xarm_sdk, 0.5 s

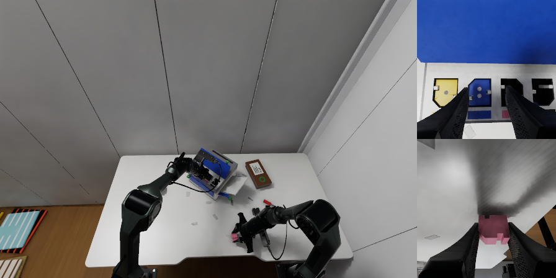R 164 -93 26, -6 49 -87, -99 -12 1, 34. L 447 54 142, 38 -37 -85, -62 -78 7, 43. Camera -84 59 985, 67 -3 -74, -3 -100 2
right.set_servo_cartesian([164.4, -93.0, 26.4, 179.6, 29.5, -83.4])
right.set_gripper_position(287)
left.set_servo_cartesian([447.1, 53.8, 142.2, 175.4, -31.6, -35.7])
left.set_gripper_position(363)

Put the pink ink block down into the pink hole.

right.set_servo_cartesian([210.6, -69.4, 91.6, 175.7, 38.9, -95.6])
right.set_gripper_position(195)
left.set_servo_cartesian([369.2, 29.5, 186.8, 137.3, -10.7, -5.8])
left.set_gripper_position(376)
